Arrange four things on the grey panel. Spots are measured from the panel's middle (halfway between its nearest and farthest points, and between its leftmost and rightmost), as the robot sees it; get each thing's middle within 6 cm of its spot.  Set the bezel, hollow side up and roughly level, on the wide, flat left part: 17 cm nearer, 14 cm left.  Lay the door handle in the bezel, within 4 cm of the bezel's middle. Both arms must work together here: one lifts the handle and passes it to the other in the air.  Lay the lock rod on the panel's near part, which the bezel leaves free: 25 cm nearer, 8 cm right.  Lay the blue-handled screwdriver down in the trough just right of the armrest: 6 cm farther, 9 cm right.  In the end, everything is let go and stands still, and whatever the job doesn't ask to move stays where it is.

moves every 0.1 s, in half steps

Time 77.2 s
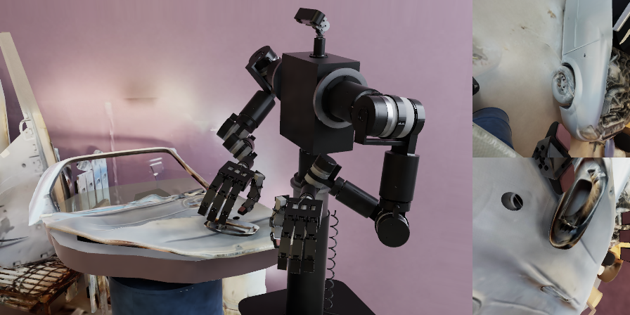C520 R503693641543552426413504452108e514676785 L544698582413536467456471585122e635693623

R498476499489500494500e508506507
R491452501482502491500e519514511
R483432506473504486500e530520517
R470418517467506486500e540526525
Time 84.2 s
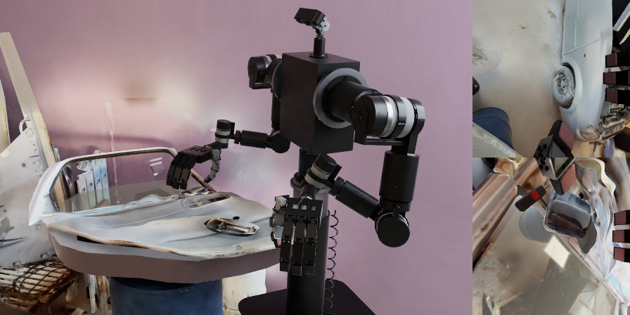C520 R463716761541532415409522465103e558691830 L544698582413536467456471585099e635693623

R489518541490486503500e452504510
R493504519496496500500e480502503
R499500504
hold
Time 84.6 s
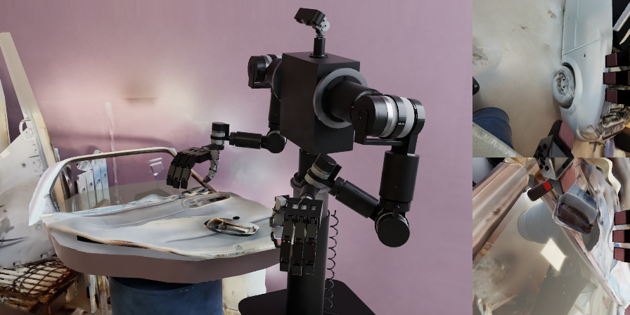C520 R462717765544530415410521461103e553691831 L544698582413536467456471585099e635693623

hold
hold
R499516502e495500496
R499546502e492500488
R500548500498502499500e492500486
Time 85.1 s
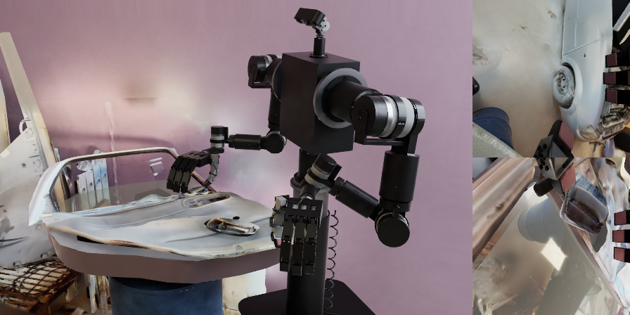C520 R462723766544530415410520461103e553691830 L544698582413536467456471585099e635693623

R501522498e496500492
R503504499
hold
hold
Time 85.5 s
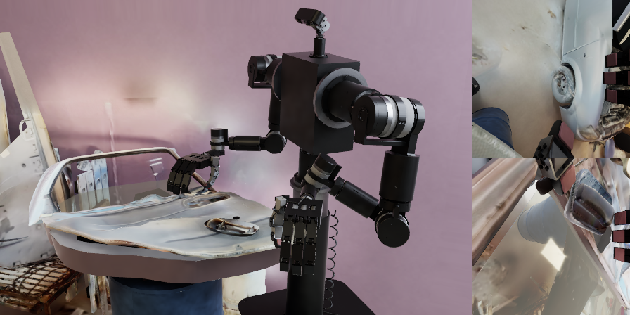C520 R462725765543529415410520461103e553691829 L544698582413536467456471585099e635693623

hold
R500500500500500500472
R500500500500500500472
R500500500500500500495
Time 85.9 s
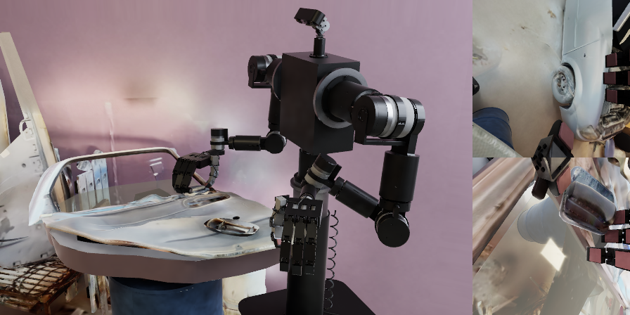C520 R462724765543529415410520461075e553691829 L544698582413536467456471585099e635693623

R499500502
hold
hold
hold
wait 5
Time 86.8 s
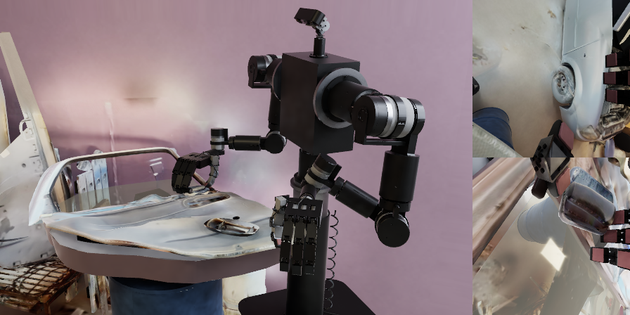C520 R462724765543529415410520461076e553691829 L544698582413536467456471585099e635693623

R500460500
R500420500
R501450498
R501490498
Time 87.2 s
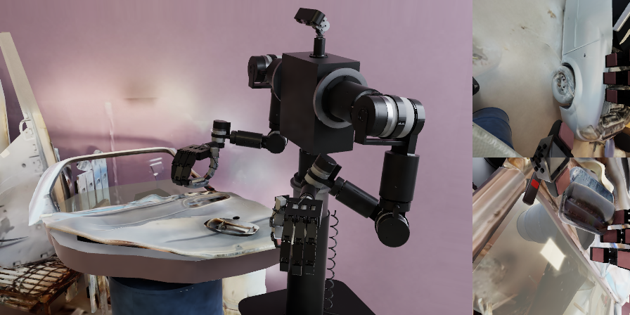C520 R462714766543529415410520461076e554691829 L544698582413536467456471585099e635693623

hold
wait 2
R498498499501498503500e496500500
R494498493502498507500e493500502
R486496486504498512500e491502501
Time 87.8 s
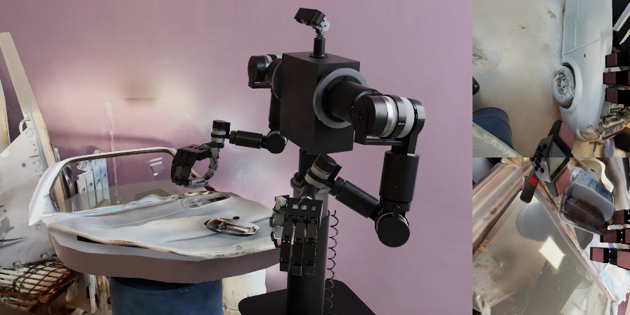C520 R461714764543532415410517461076e553691829 L544698582413536467456471585099e635693623

R482492480506496517500e487502501
R477488475507496522500e482502502
R471484468509496527500e480502503
R469480463509494533500e475502504
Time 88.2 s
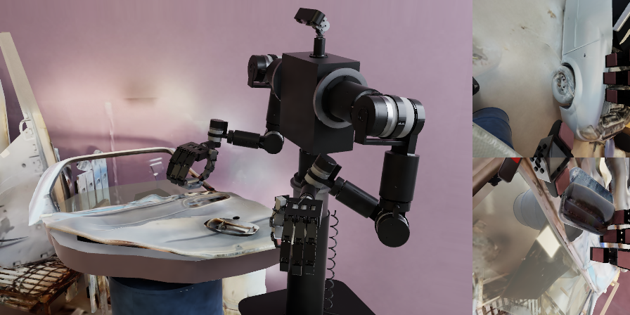C520 R455711758538545419409502459076e549691830 L544698582413536467456471585099e635693623

R466476460510492538500e471502504
R463472455513494541500e466502505
R462468452513494545500e466502505
R464464448512492547500e462502505
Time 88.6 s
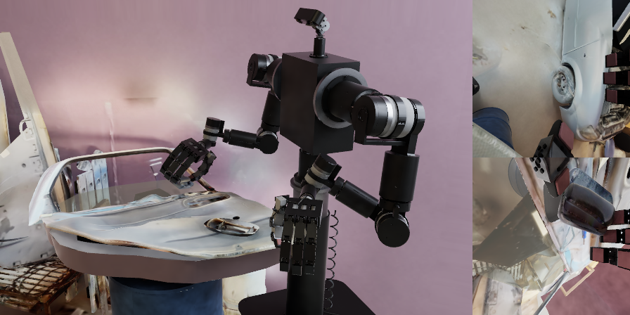C520 R447705748523562425414477454076e543692831 L544698582413536467456471585099e635693623

R464460446514492550500e459500506
R468456443514492554500e459500508
R472452443513492556500e456498509
R477450442511492557500e453498511
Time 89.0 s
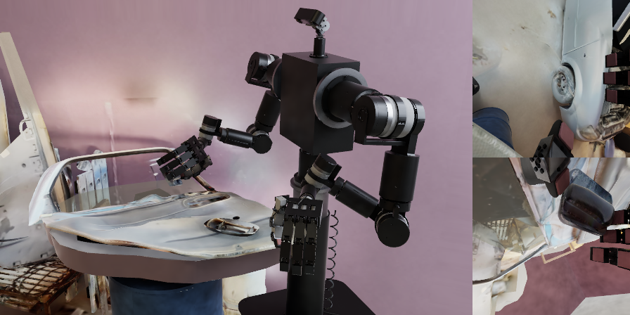C520 R440695736498574433433449446076e534692832 L544698582413536467456471585099e635693623

R481448442512490560500e453496511
R487448444512490560500e452494510
R495446445509492561500e453492512
R502450448509492561500e454492515
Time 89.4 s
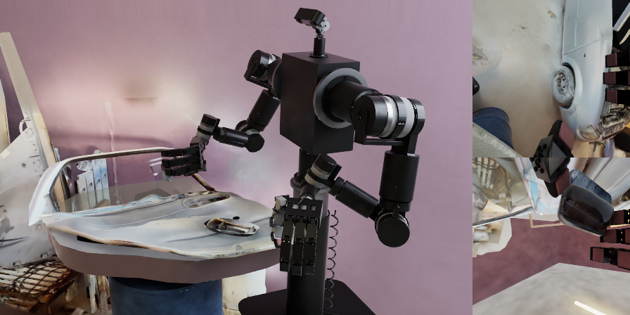C520 R438683724466571438466429438076e524691835 L544698582413536467456471585099e635693623

R508454450511490562500e452490514
R514456452509490561500e452488514
R520460456508490558500e454488515
R525468460508490558500e456486516
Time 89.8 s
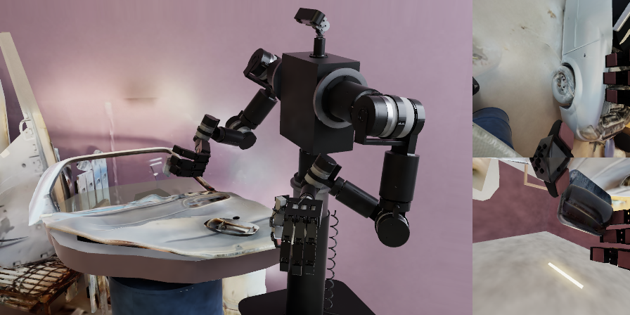C520 R441674714441552438506427432076e515688838 L544698582413536467456471585099e635693623

R530474466508490558500e456484516
R532480471508490554500e458484516
R535486475507488551500e460484515
R535492479507488551500e462482516
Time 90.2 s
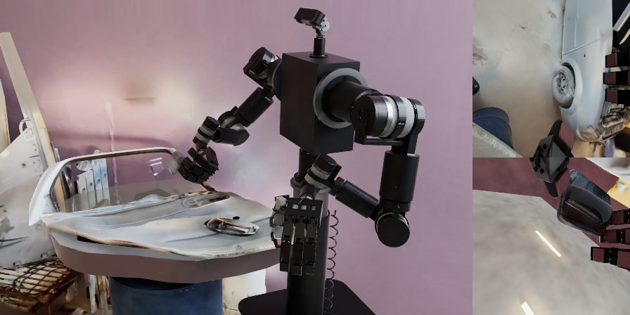C520 R449669708429528435540440431076e506685841 L544698582413536467456471585099e635693623

R533498485506490547500e464482517
R532502488506490543500e468482516
R531506490504490540500e471484515
R530508494503492537500e474484514
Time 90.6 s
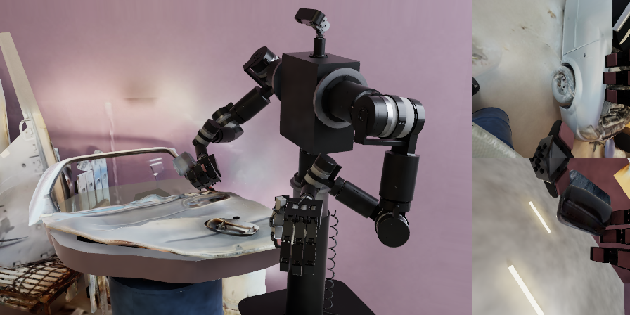C520 R456670705428506430562459433076e499681844 L544698582413536467456471585099e635693623

R526510499505492534500e478486513
R522512499505492527500e479486509
R517510500502494522500e482488508
R513508500502496518500e486490508
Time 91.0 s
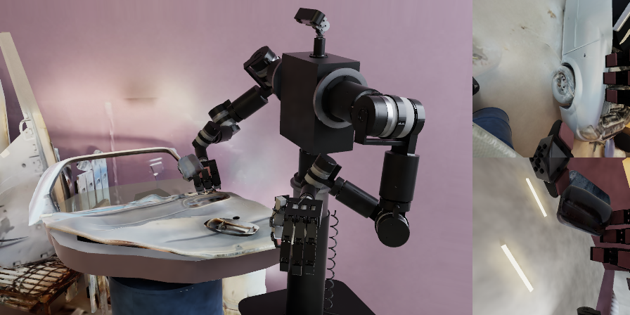C520 R461672705432494427572474436076e496679846 L544698582413536467456471585099e635693623

R508508501501496513500e492494505
R506506502502498507500e495496502
Re499498504
hold
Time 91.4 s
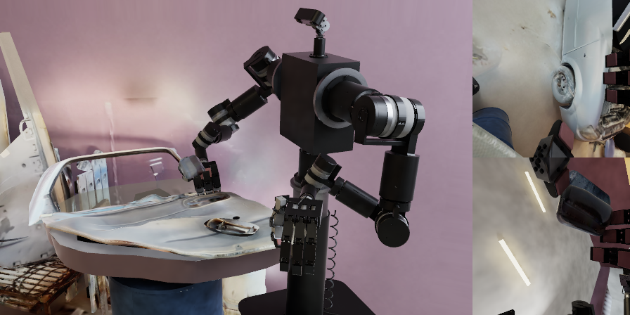C520 R462673705433491426573477436076e495678847 L544698582413536467456471585099e635693623

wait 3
L488500508503504499500e493500502
L453502534507512498500e471504509
L408500570513524499500e441504515
L369488605519538501500e418504521
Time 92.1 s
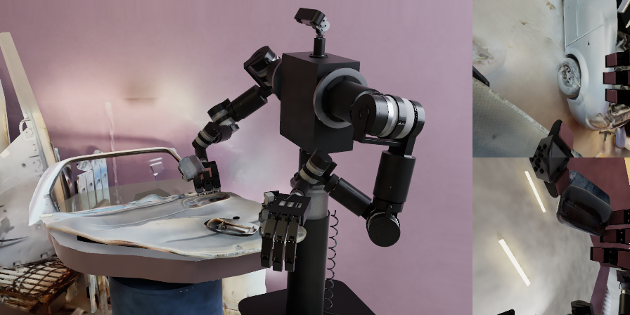C520 R462673705433491426574477436076e495678847 L530698594410540483468466588099e626693626

L345466637518548502500e401498525
L337440666515556506500e389492529
L341412689514562509500e384482532
L358388701508566514500e386474532
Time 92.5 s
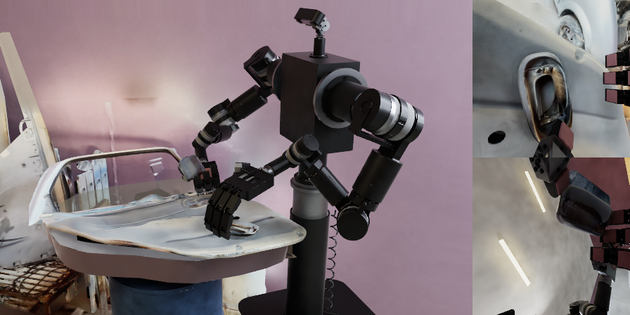C520 R462673705433491426574477436076e495678847 L496683631411536527510456589099e604691632

L384372700502564518500e395468531
L418370687499558519500e406464529
L447382662498550518500e425466525
L470406623497538514500e444472520
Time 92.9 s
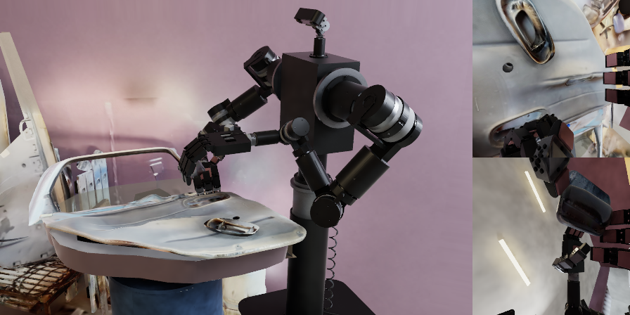C520 R462673705433491426574477436076e495678847 L480658668425526561550461577099e586685637

L488444572497522508500e467482514
L497478526499508504500e490494505
L499496504
hold
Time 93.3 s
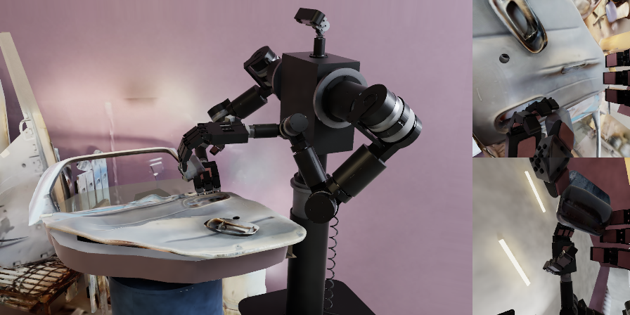C520 R462673705433491426574477436076e494678846 L479653674429525566556463574099e582683639

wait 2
R512476468
R523454438499502502500
R531444426
R531446426499502502500
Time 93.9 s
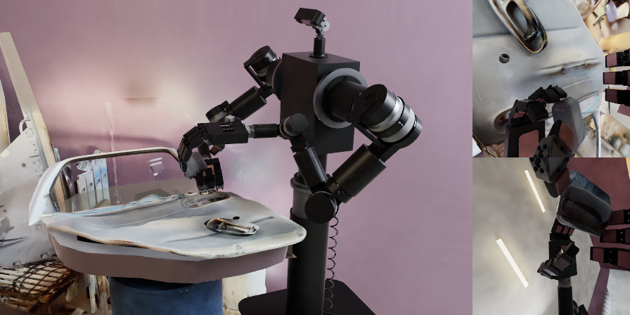C520 R466664693432491427572478435076e493678837 L479653674429525566556463574099e582683639

R529442438e507508434
R527436450
R524448464
R524462477
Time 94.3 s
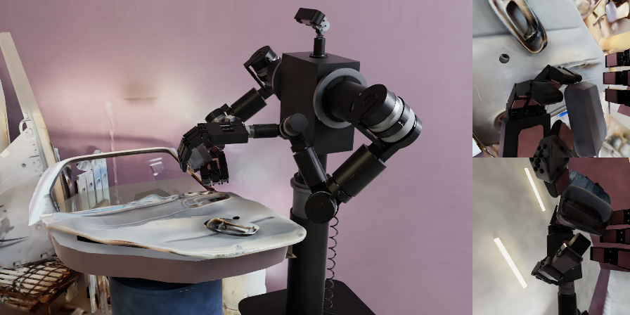C520 R471653683431491428572478434076e494679827 L479653674429525566556463574099e582683639

R515482488
R505494498
hold
hold
hold
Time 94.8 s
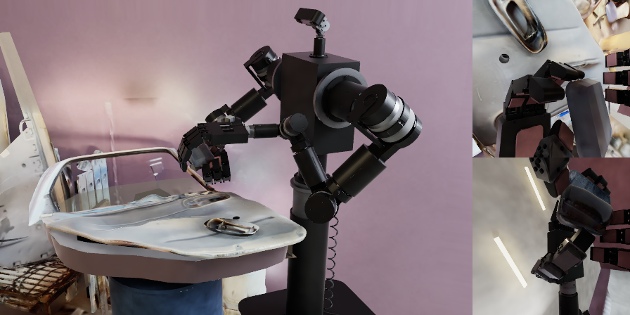C520 R472651683432491428572478435076e494679825 L479653674429525566556463574099e582683639

L500500500500500500469
L500500500500500500469
hold
hold
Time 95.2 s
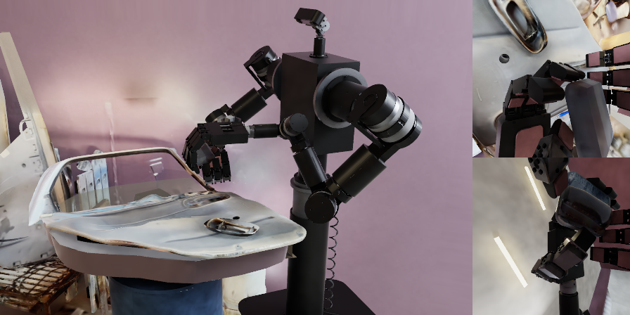C520 R473651683432490427573478435076e494679825 L479653674429525566556463574069e582683639

hold
hold
hold
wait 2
R498502499500500500535 L500500500500500500495
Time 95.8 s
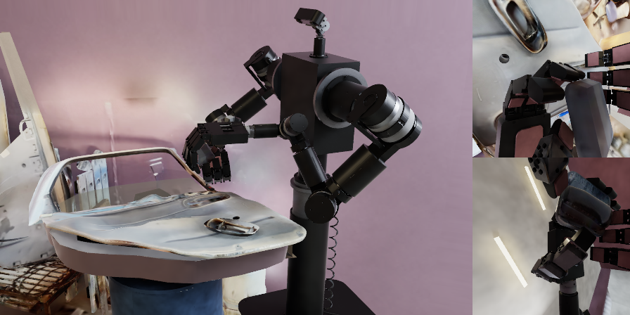C520 R473651683432490427573478435087e494679825 L479653674429525566556463574067e582683639

R498502499500500500535 L500500500500500500495
R500500500500500500511
hold
hold
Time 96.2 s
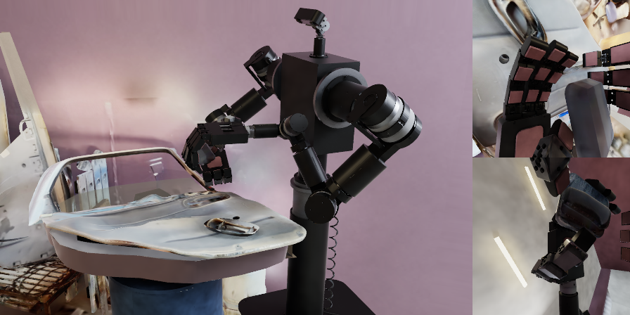C520 R472651683432490428572478435109e494679825 L479653674429525566556463574063e582682639

hold
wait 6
L499460480
L496420458
L487414448e417456459
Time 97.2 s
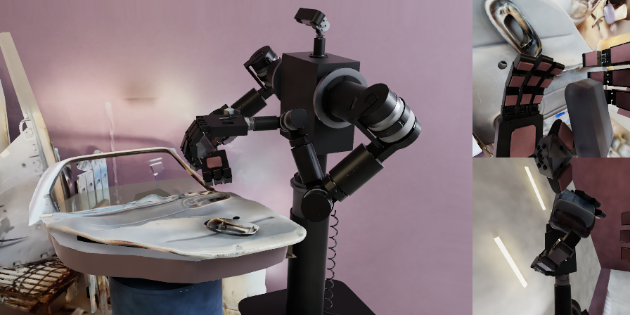C520 R472651683432490428572478435109e494679825 L478643668429525566556462574063e575678637

L483424447e412450438
L481424442
L483426443
L490458469e458466463
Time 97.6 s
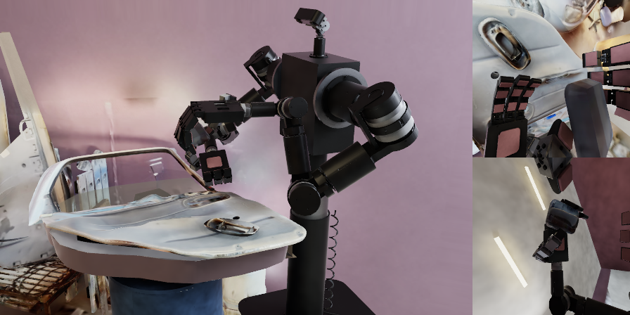C520 R472651683432490428572478435109e494679825 L475629657429525566556463574063e561669629

L496488492e478484473
hold
hold
hold
R497500501500500496500e502502501
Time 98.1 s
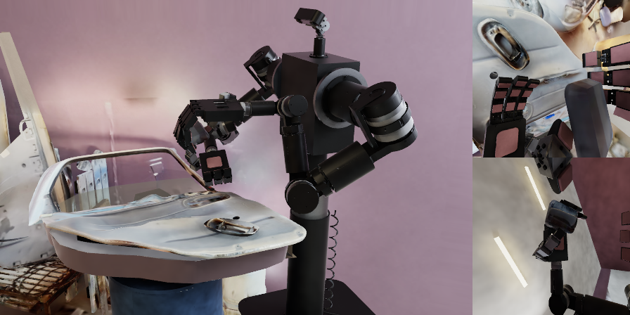C520 R472651683432491427572478435109e495680825 L475628657429525566556463574063e559668626

R488502504499502487500e510506497
R476502508499506474500e523512496
R465506515497508461500e534518493
R456512522496510452500e543522494
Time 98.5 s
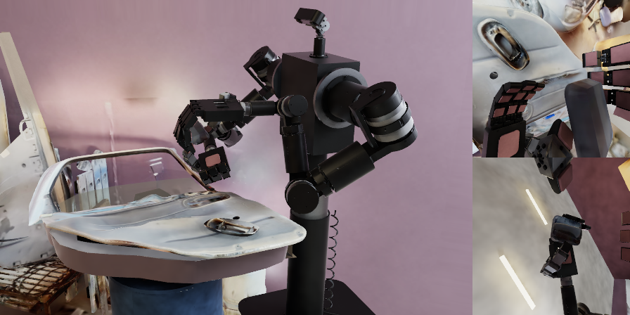C520 R466653685428506431562461432109e500682824 L475628657429525566556463574063e559668626

R447522529496512441500e551526493
R443532539493514431500e562526493
R443546551492514424500e570528494
R447560562492512418500e577526494
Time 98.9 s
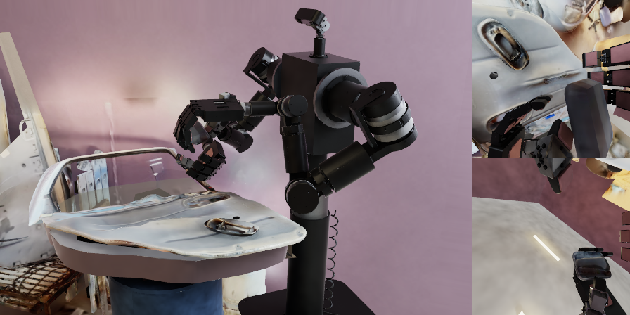C520 R454661695435542437525434430109e514688823 L475628657429525566556463574063e559668626

R452574572489514413500e581522494
R463584584488514412500e584520497
R476594594486512412500e586514498
R490600601482512410500e587510500
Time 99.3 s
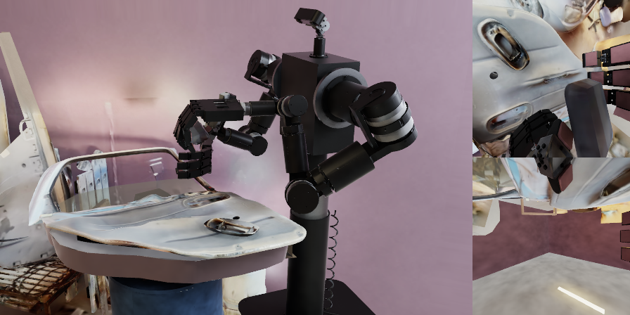C520 R447680713469570436470429437109e531691822 L475628657429525566556463574063e559668626

R505602606479512413500e587506502
R520600614479512418500e586502504
R534594617478512420500e583498505
R542586618476514425500e579494506
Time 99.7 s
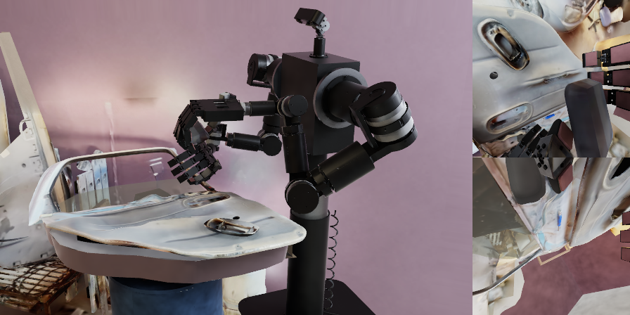C520 R453701737508566425427453451109e549692823 L475628657429525566556463574063e559668626

R551578617476514433500e574492508
R557566613477512440500e567490508
R557554604479512447500e561488508
R555544595482512455500e554488509
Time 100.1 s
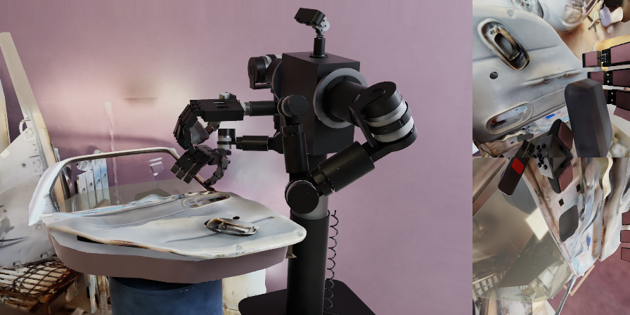C520 R465715760526545415409483463109e563689825 L475628657429525566556463574063e559668626

R551536581484510462500e546488508
R544524565487510472500e538490506
R531516548491508479500e528492504
R517508528493504489500e514496503
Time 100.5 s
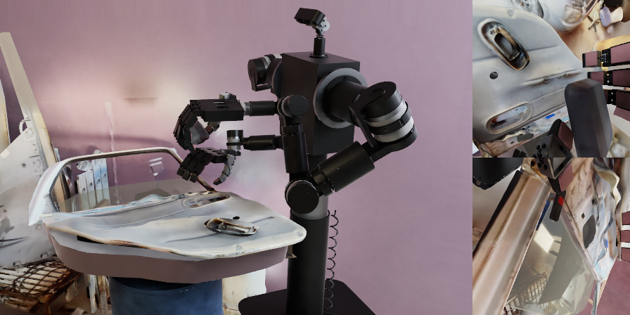C520 R473719773528532410405498470109e570687826 L475628657429525566556463574063e559668626

R507502511e504498501
hold
hold
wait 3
L500510496501498498500e504504500
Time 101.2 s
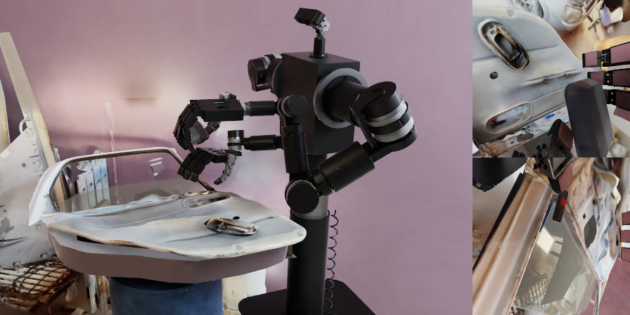C520 R474719773528531409405498470109e570687826 L475628657429525566555463574063e560668625

L501538485500492496500e516516497
L504576472496484492500e531530492
L511608457494476487500e545540487
L523630449490472486500e557548485
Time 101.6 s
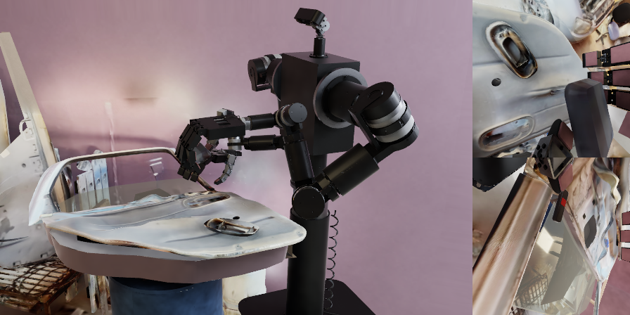C520 R474719773528531409405498470109e570687826 L477646649422531554542462583063e567675623

L536640443486470486500e570552483
L552644440483470487500e581554483
L566638443482472491500e590552480
L577626447479476494500e595548480
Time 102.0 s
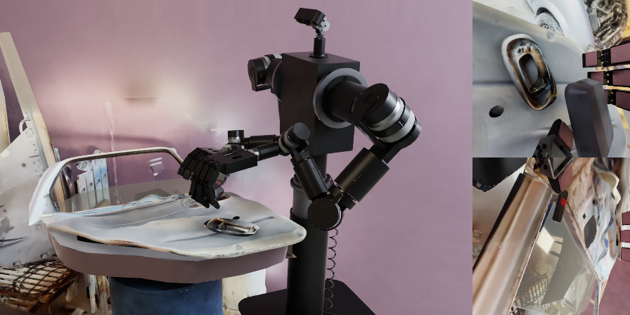C520 R474719773528531409405498470109e570687826 L488675637415542531520471594063e584686620

L582608456477482498500e595540480
L583590467478486501500e590532482
L579572476480490501500e582524486
L569552487482496502500e569518487
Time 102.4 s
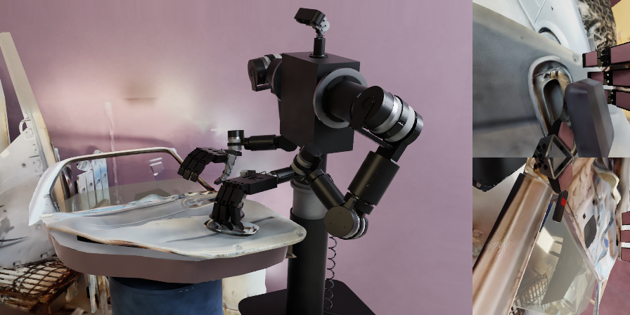C520 R474719773528531409405498470109e570687826 L505693630412544516511485598063e602692616

L551536493487498501500e553510490
L529520496493500502500e532506495
L511508500e512502496
hold
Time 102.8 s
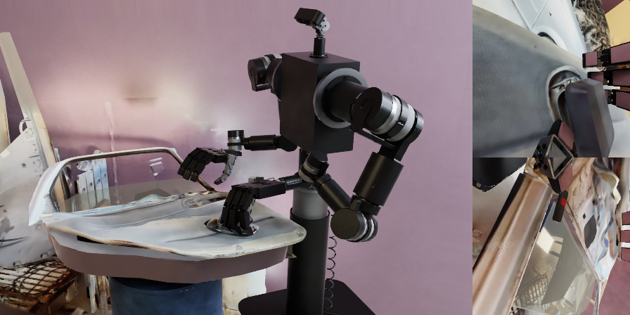C520 R474719773528531409405498470109e570687826 L510697630412544514511490599063e608693615

hold
hold
hold
R500500500500500500460 L500500500500500500540
R500500500500500500460 L500500500500500500540
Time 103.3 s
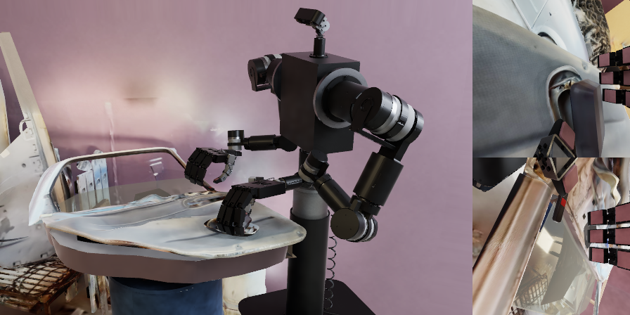C520 R474719773528531409405498470068e570687826 L510697630412544514511490599096e608693615

R500500500500500500476 L500500500500500500514
R500500500500500500472
hold
hold
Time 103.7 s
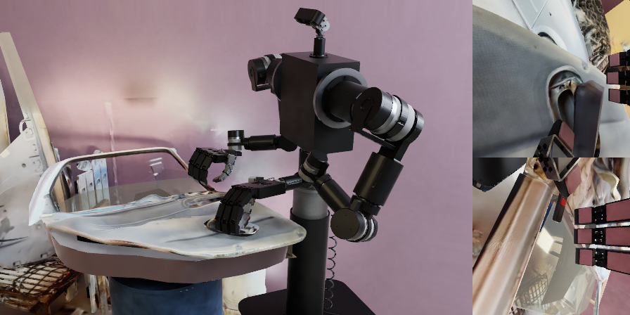C520 R474719773528531409405498470041e570687826 L510697630411544514511490599103e608693615

hold
hold
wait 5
L500464500
L500430500
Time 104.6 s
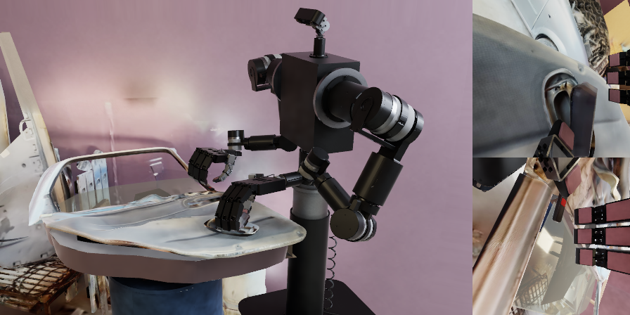C520 R474719773528531409405498470041e570687826 L511691629412545514511491599103e607693615

L478420483e490498526
L459420466e477494517
L477456475
L494486493
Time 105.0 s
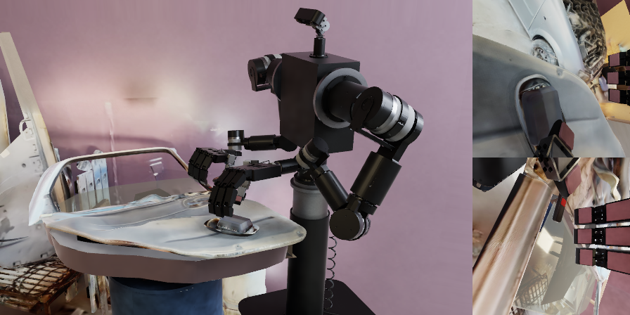C520 R474719773528531409405498470041e570687826 L506679625411544514511490599103e603692618

hold
hold
R500516500e494502498
R498544499e482504496
R499546497e481504495
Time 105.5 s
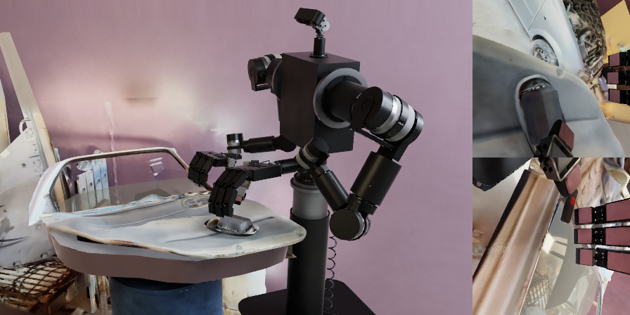C520 R474725773528532409405498470041e568688826 L506679625411544514511490599103e603692618

R498520499e491502497
R500504500
hold
hold
hold
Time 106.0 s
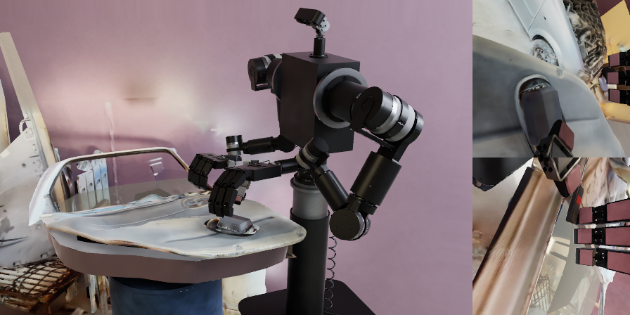C520 R474727773528531409405498470041e567688825 L506679625411544514511490599103e603692618

R500500500500500500481
R500500500500500500481
hold
hold
